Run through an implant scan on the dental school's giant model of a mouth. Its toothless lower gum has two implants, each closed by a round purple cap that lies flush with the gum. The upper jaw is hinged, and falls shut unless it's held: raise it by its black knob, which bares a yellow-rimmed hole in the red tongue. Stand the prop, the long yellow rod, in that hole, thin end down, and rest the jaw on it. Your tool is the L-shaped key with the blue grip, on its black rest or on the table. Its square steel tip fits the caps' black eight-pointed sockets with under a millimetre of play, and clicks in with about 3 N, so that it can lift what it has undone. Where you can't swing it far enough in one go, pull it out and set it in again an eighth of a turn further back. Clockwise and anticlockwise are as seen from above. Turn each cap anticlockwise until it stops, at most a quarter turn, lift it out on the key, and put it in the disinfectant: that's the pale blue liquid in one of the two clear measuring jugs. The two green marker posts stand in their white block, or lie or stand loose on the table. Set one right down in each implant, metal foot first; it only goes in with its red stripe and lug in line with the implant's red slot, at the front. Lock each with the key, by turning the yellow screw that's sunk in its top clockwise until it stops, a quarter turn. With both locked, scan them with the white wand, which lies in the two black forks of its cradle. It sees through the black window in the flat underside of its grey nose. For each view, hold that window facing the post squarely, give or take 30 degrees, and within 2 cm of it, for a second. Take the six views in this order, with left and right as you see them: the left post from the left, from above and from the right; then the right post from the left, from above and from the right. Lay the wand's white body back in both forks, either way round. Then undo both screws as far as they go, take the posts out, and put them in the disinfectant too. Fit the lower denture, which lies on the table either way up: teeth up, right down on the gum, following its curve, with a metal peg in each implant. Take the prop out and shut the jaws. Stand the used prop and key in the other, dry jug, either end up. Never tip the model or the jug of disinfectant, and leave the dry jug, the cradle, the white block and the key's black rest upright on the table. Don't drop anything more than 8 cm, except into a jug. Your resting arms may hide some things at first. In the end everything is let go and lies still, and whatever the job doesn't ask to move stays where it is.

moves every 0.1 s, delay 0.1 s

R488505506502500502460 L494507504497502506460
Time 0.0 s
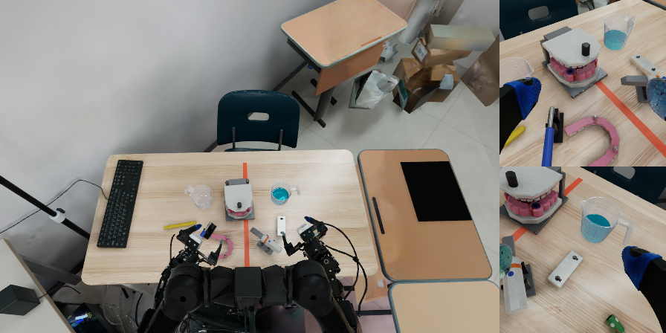C561 R542775342458539582585485551093e565741248 L469771334554528579582501443092e432738244

R475511511504500505460 L487513509495504512460
R468514513504500508467 L486513511495505513462
R468515513504500508486 L488511510495505512482
R471513512504500506495 L491510508496505510493e482496518
R470514513504501506500 L490510509496505510500e481495520
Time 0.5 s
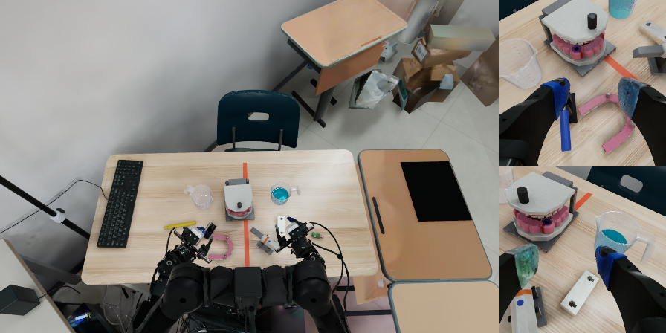C561 R528781348454529584585488551047e559748254 L464778337554547570576509436042e426738249

R469515514504501507500 L489513508495504512500
R470514512503500507500 L489510509496504511500
R471514512503500506500 L490509509496504510500
R469514513504500507500 L489511510496504511500
R470514512504500507500 L490510509496504510500e487495521
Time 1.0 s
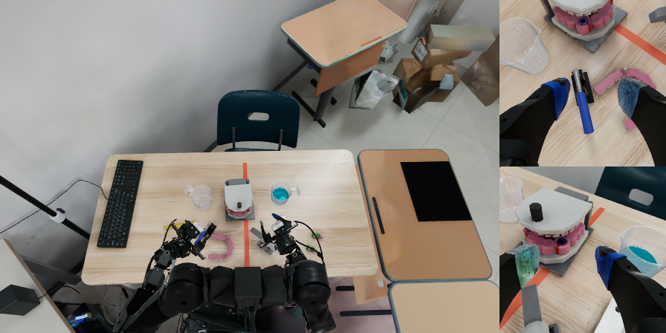C561 R514787354451517586586494550047e550755262 L458785340548563561569516429042e420737258

R470515512503500506500 L490510509496505510500e487494522
R468516513504500506500 L488511510496505512500
R469514512504500506500 L489510510496504511500
R472515511503500505500e487505528 L488511511495505512500
R472514511503499505500e487503531 L486515512494506514500e495500526
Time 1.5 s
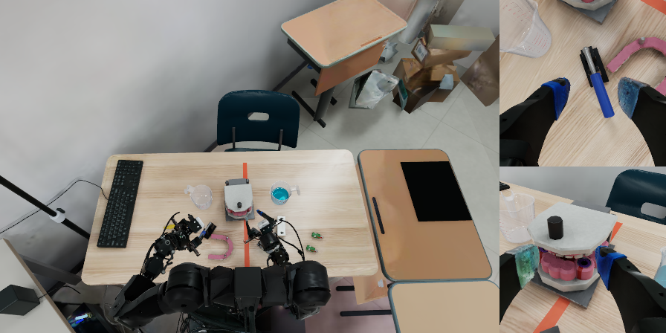C561 R500794360450506587587498550047e542760273 L453792343539578549559520422042e417737268

R481509506501499504500 L485516514494506515500e497501529
R491505501 L485516514494506516500
R498501498 L486515514494507515500
R498500499 L488515514493506514500
R497498499e507500503 L487516515493506515500e505503530
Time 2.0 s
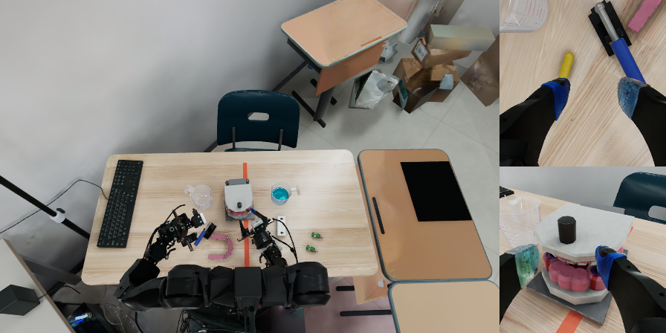C561 R496796362449503586586500551047e539760279 L445801346522591535545522414042e417739279

R497498499e508500503 L487515515494506515500e505500531
L485516514494507516500
R502499502 L486515514493507515500
L495509510496504508500
L494507510497503507500
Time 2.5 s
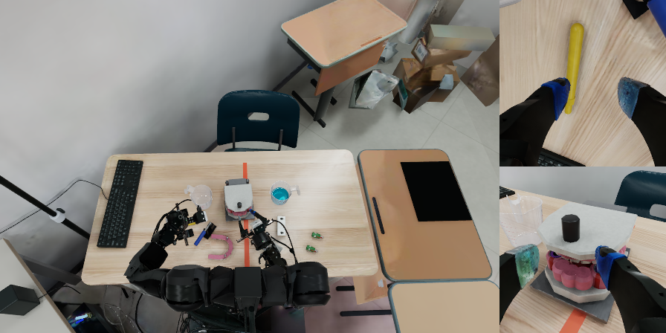C561 R495796362449503586586501551047e540760280 L437810351499598520529519406042e421741292

L492509508496503509500e505495520
L493509508496504509500
Re508499504 L496505508498503506500
Re508499505 L497504507499502504500
L498504505498502504500
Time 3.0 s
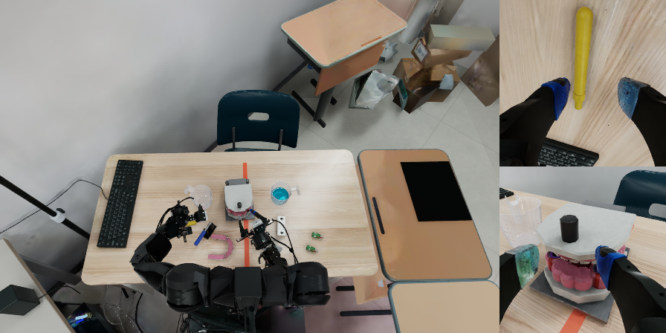C561 R496796362449504586586501551047e542760280 L432813354488598514523517404042e423740300

L498504505498502504500
L499504506498503504500
L498504506498503504500e505494514
L499504506499502504500
L500501505
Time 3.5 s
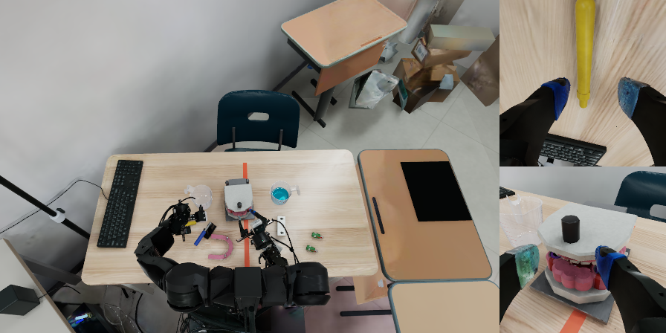C561 R495796362449504586586501551047e542760281 L430816354480598510517513402042e425739304

L503500504
L503499503
L503499503
L503499503
L503499503
L503499502
L502499501
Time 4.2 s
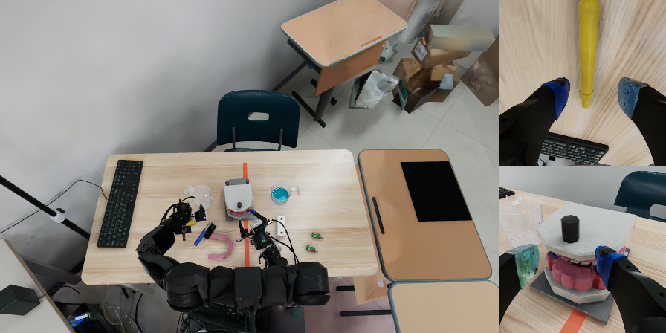C561 R495796362449504586586501551047e543760281 L430816355480597510517514403042e426739306

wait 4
L499506502
L499512504
L499515503
L499513502
L498510501
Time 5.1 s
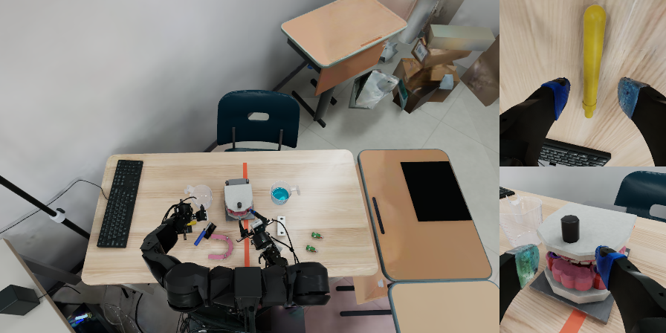C561 R495796362449504586586501551047e543760281 L430821357480597511517514403042e429740307

L499507501
L499506502
L500506503
L499506504
L499507504
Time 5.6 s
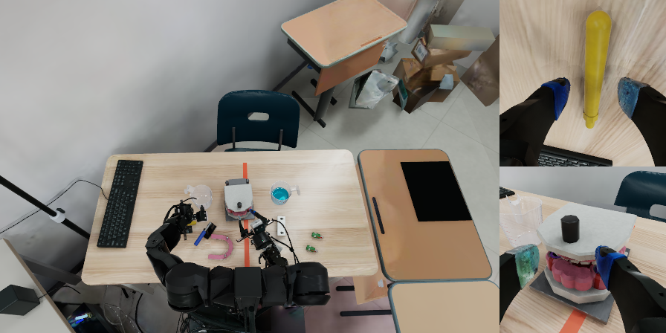C561 R495796362449504586586501551047e543760281 L430823358480597510517514402042e431741309

L499505502
L500504499
L500505498501500500460
L500505498501500500460
L500504495499500500472
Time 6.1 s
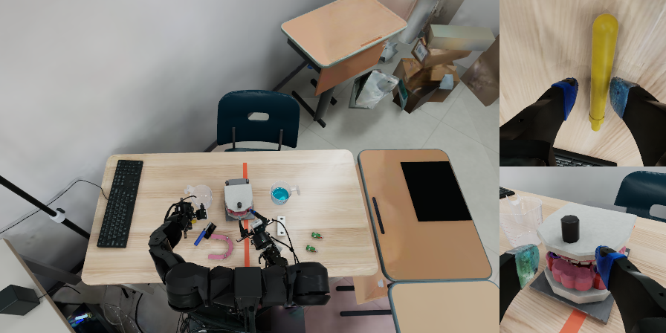C561 R495796362449504586586501551047e543760281 L430824360480597513518516403016e433741310

L500503495498500500484
L500503495498500500485
L500503496499500500485
L500503496
L500503496
L500503496
L500503496
L500503496
L500503496
L500503496
L500503496
R496499506 L500503496
R492499512501500501500 L500503496
R493499510 L500503496
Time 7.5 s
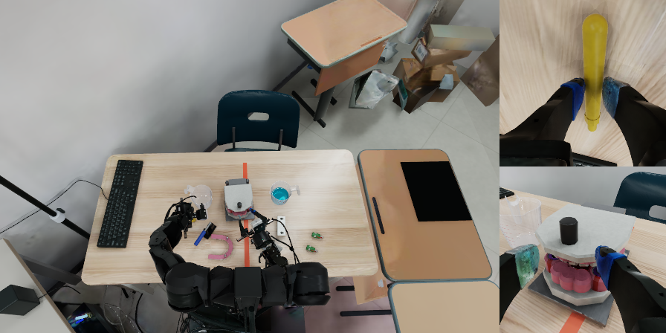C561 R495796364450503586586500550047e542760283 L430824360480597513518516403016e433741310

R493500508 L500503496
R494501509499501501500 L500503496
R493500510 L500503496
R495499506 L500503496
R497500504e501498509 L500503496
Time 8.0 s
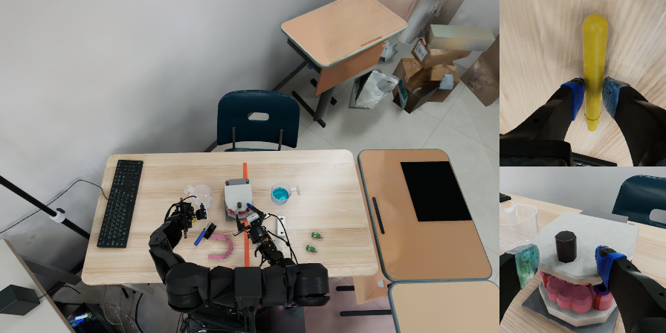C561 R493796368450502587587501550047e539759288 L430824360480597513518516403016e433741310

R495500505e500498511 L500503496
R494500506501499500500 L500503496
R497501506 L500503496
R494501504 L500503496
R495499503 L500503496
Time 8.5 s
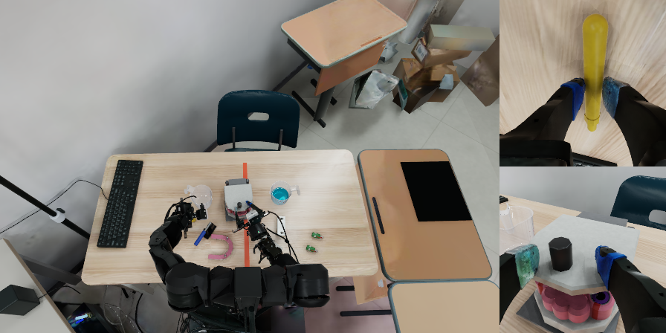C561 R491796371451502587587501549047e538759291 L430824360480597513518516403016e433741310

R497500501 L500503496
R498500499500500501460 L500503496
R497500499500500501460 L500503496
R497500499500500501467 L500503496
R500500501500501501481 L500503496
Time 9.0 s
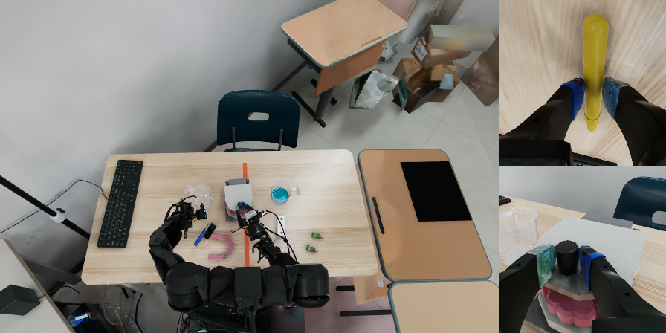C561 R490796371450501587587501550020e537759292 L430824360480597513518516403016e433741310

R500500501500501501481 L500503496
R500500501500501500481 L500503496
L500503496
L500503496
L500503496
L500503496
L500503496
L499503496
L500503496
L500503496
R501495502493500500490 L499493494
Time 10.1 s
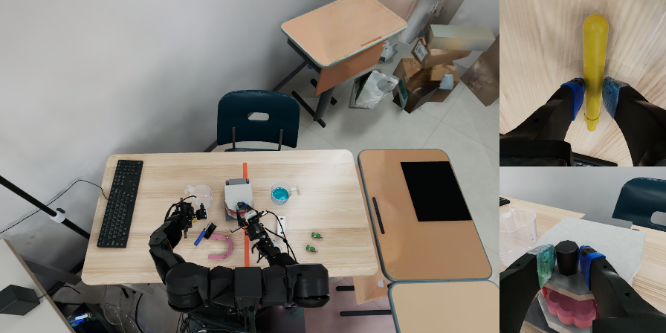C561 R490796371451501587587502549020e537759292 L430824360480597513518516403016e432741310

R502490503486500499490 L499483494
R503485505482500499490 L501480498501499497490
R502482506482499499490 L504480504505497494490
R502481509483499499490 L506484505507496492490
R501481510483500499490 L507488504508495491490
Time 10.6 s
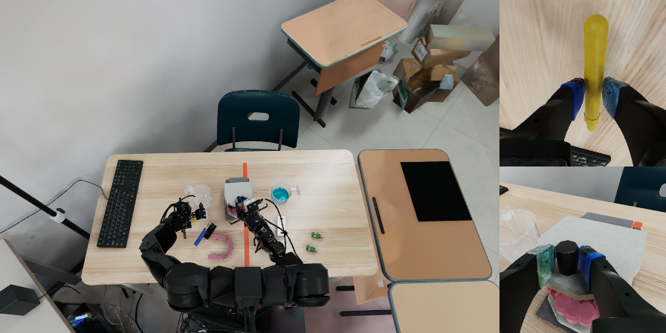C561 R490788375451527583587513547020e543759290 L431817358485598514521517404016e426739305

R500482512483500499490e508495519 L510487504509494488490
R499483512483499499490e507493525 L512485504511493486490
R499486513482499499490 L511484505513492486490
R499489514481499499490 L512484504512492485490e484489486
R499490515482500498490 L513484503512492485490e486489487
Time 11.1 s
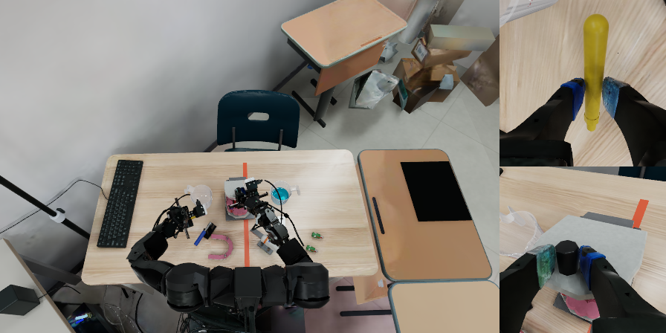C561 R489781382452554569588526540020e543755301 L438811360506595532539527412016e420737298

R499491516482499498490 L511483504512493487490
R499492517482499498490 L513483504512493486490
R498494518482499498490e493472539 L512484504512492485490
R498496518483499498490e492467537 L511484503512492485490
R498497517483499498490 L511484503512492486490
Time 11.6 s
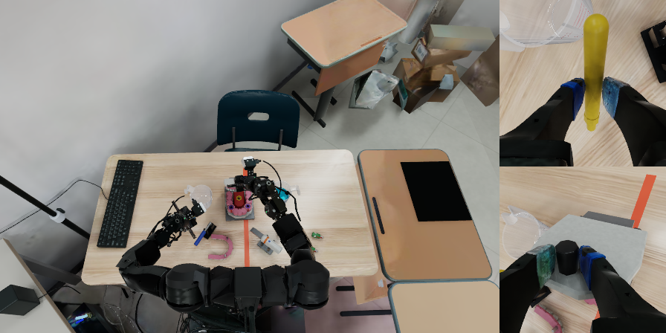C561 R489776391453575548588536530020e538744317 L444804362522582553557533425016e415734291

R499499514487499498490 L511484503511492486490
R498501510490499498490 L512484503511492486490
R499503504495499499490 L512484503512492485490
R499503501 L514484503512493485490
L513484502512493486490
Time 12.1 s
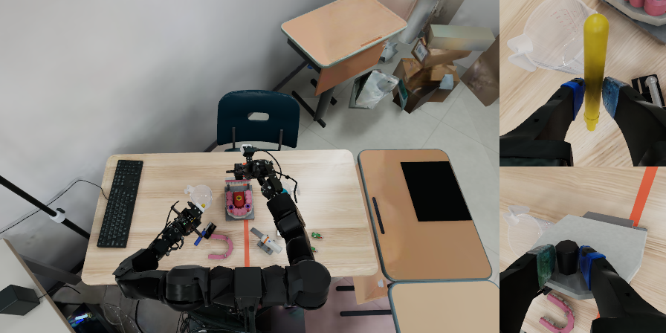C561 R488775395455582536589539525020e533732327 L451797363532563571575530441016e414734286

L512483503512492485490
R499502499 L513484503511492485490
R499502499e505497502 L513485503511492485490
Re506496503 L513484503512492485490
L510486503511492486490
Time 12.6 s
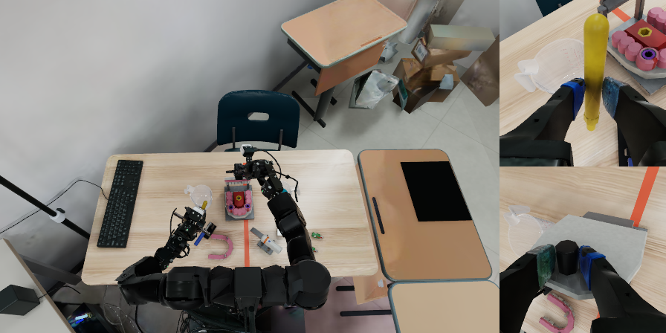C561 R488775395454581536589539525020e533732327 L456790364534540585587521455016e416738282

L505491502507495491490
L505494503507495492490
L505494504508494491490
L507496503507494491490
L505499503507495492490
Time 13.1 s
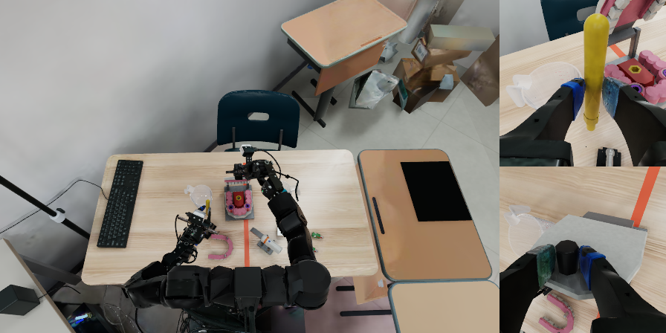C561 R488775395454581536589539526020e534732327 L462787365531521593594510467016e421744280

L504500503507495493490
R502501500 L504503502506495493490
R502501500 L503501502504496494490
Re505495503 L501500502502498497490
Re504495503 L499497503e504503497
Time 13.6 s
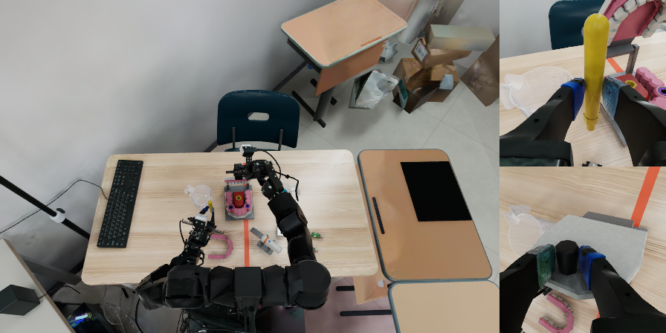C561 R488775395454581536588539526020e534732327 L464788365527510596596503473016e426749279

L498497503
L498498502
L499498501
L500498501
L500498501
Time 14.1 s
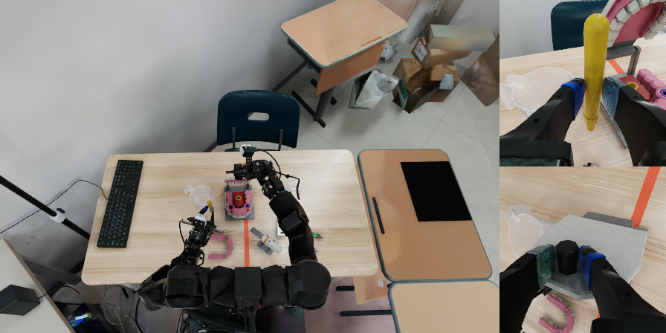C561 R488775395454581536588539526020e535731328 L463788366526510596596503474016e427750279

L499498501
L500499501
hold
hold
L514497506
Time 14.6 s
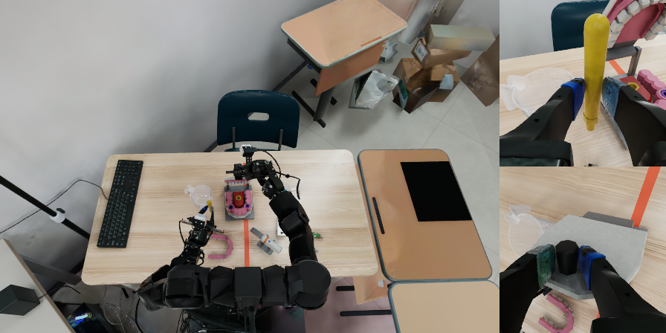C561 R488775395454581536588539526020e535731328 L463788366526510596596503474016e428750279

L528495510501499499490
L524493510
L526495510
L528499512501498501490
L535498513
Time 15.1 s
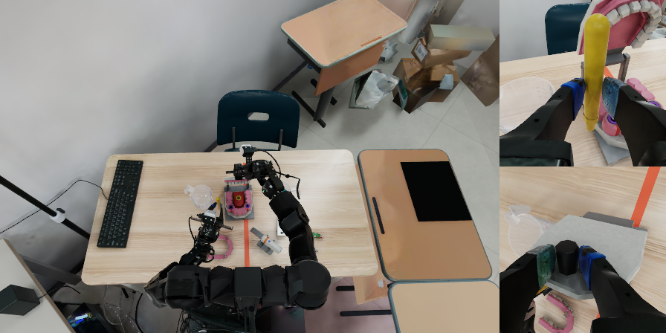C561 R488775395454581536589539526020e535731328 L475787370524509597597503475016e434754283

L535501512503500500490
L531503512503500501490
L520503508
L515501508502500501490
L513503509
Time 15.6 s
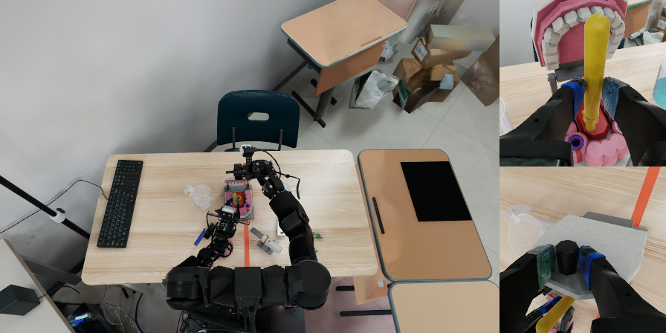C561 R488775395454581536589539526020e535731328 L488788375525507597597504475016e444758289

L512504512
L507503514
L501503512501499500490
L500501510e510501505
L500502509
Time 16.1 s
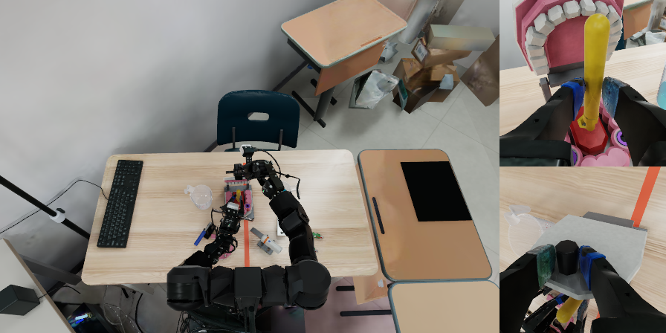C561 R488775395454581536589539526020e535731328 L491790380525506597597505475016e450758293

L499502509
L499502509
L499501509
L499500509
L500499506
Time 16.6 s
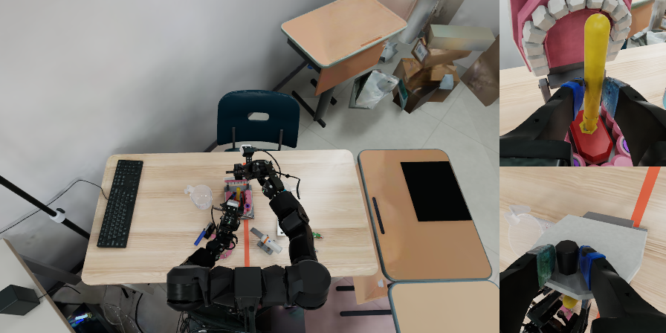C561 R488775395454581536589539526020e535731328 L491792383524506597597505475016e453758295

L500498503
L500498502
L500498502
L500498502
L500498502
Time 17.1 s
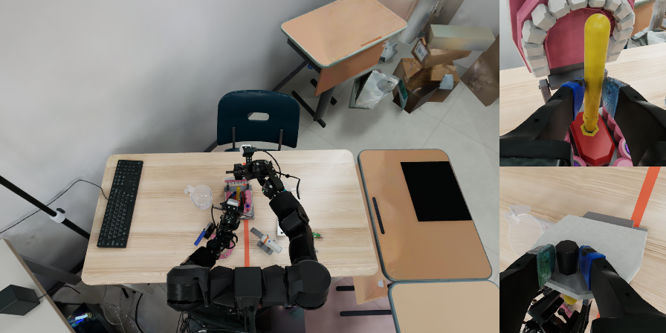C561 R488775395454581536589539526020e535731328 L491792384524506597597505475016e453758296

L500498501
hold
hold
L498503501498500500490
L497506502497501501490
L499506503497501500490
